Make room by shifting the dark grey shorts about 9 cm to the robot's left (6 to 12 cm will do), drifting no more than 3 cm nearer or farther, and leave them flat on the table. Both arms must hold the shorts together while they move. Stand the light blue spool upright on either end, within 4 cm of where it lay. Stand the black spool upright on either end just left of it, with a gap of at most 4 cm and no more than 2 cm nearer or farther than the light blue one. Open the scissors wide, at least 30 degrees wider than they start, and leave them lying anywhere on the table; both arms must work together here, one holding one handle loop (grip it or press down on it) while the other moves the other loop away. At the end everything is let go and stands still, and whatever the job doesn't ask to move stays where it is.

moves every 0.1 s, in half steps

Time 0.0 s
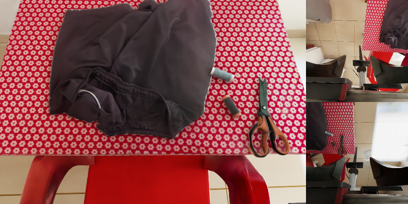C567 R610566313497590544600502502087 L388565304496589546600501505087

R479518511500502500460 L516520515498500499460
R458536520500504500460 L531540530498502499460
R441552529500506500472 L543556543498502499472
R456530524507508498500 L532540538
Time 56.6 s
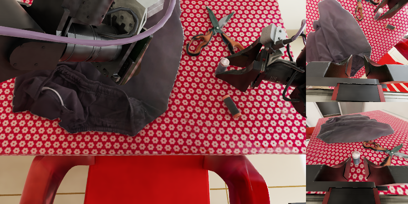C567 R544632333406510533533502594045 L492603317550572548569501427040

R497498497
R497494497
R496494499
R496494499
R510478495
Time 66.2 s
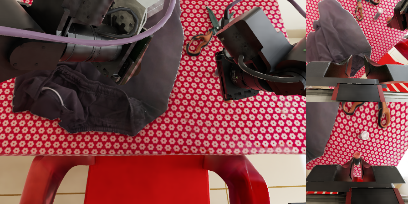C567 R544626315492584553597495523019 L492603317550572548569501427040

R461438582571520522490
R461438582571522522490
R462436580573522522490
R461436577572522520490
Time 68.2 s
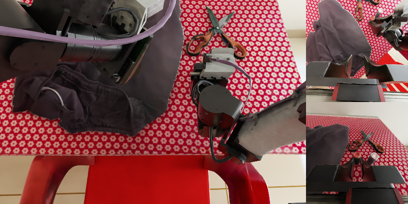C567 R534631335504509599600495496019 L492603317550572548569501427040

R498494506508504507490
R498500506507504505490
R499500504507502505490
R499500504
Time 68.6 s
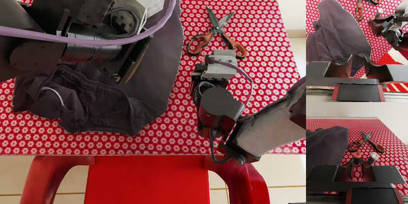C567 R534631335505507600600498495019 L492603317550572548569501427040

R499500504
R499500504
hold
hold
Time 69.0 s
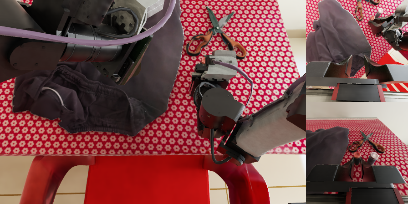C567 R534631335505506600600499495019 L492603317550572548569501427040

hold
hold
hold
hold
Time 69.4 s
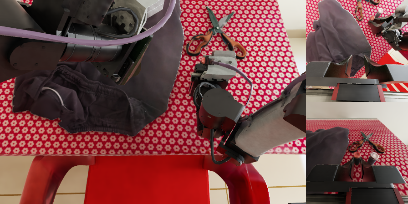C567 R534631335505505600600498495019 L492603317550572548569501427040

hold
hold
hold
R500500500498502499524
R500500500498502499524
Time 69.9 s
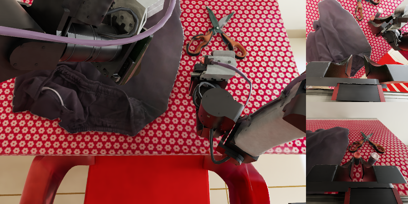C567 R534631335505506600600497495031 L492603317550572548569501427040

R500500500498500499521
R497492501
R497488501502500505500
R497488501504500506500
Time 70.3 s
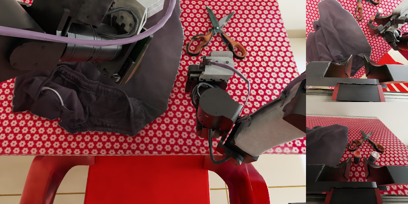C567 R534632335505507600600495495042 L492603317550572548569501427040

R497488501504500506500
R495472490504500506500
R496456477504500506500
R496436460504500506500
R499418448
R504408452485502505500
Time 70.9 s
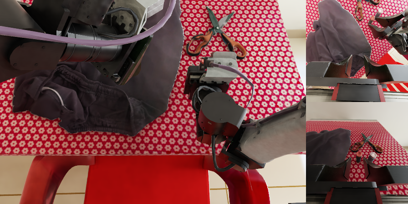C567 R531624330503506600600498497042 L492603317550572548569501427040

R509410461467504502500
R515414467451504498500
R515428467444504495500
R519478469449500487500
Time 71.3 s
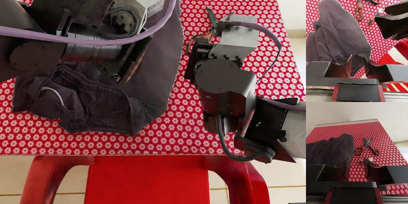C567 R529606328504516599600506495042 L492603317550572548569501427040

R525512469460498482500
R529526471472498485500
R523524479481498488500
R514510486489498496500
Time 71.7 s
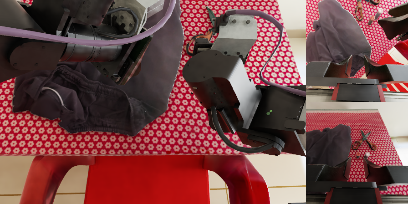C567 R532608324506532595600497495042 L492603317550572548569501427040

R507496492
R506490496
R503486499
R502486501
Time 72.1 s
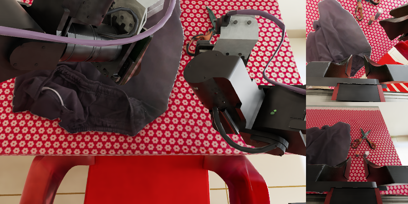C567 R532608323505534594600497496042 L492603317550572548569501427040

R501492503
R501496503
hold
hold
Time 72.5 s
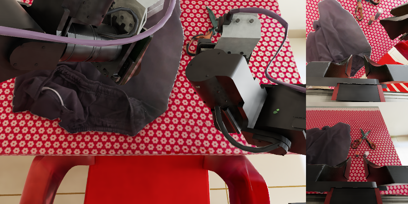C567 R533608323505534594600497496042 L492603317550572548569501427040

hold
hold
hold
hold
